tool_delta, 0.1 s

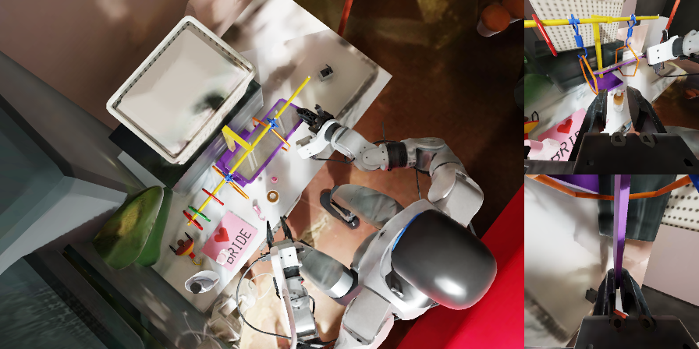R 101 1056 303, -63 52 58, -40 -86 33, 5. L 34 1002 23, -23 26 94, 97 -1 24, 24. Camera 1170, 0 99 14, 100 0 0

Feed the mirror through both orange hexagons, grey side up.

R506500498499501500495 L500500500500500500499
